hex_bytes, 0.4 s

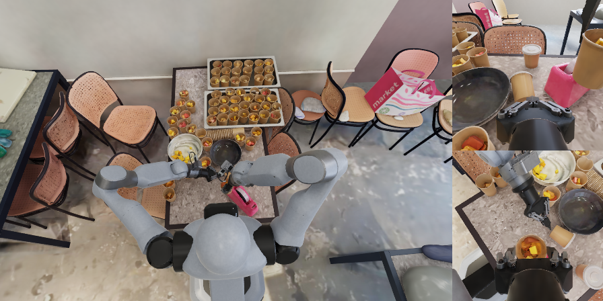R -8 1161 410, -25 95 18, 54 -1 84, 68. L -25 1288 511, 78 62 11, 15 -1 -99, 0. Camera 1356, -1 88 47, 100 1 0

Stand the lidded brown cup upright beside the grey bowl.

7E573D8A38228027BD4F37EF7FC7DF8188187F38DF
